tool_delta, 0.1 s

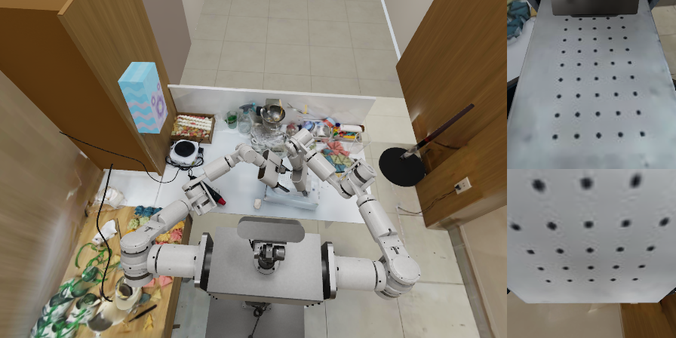R 276 1192 580, 37 93 -8, 20 1 98, 91. L 184 1183 600, 71 69 -14, -20 1 -98, 94. Camera 1315, 1 87 49, 100 -1 0

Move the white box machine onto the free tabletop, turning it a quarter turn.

R500500500500500500460 L487502513500500500500
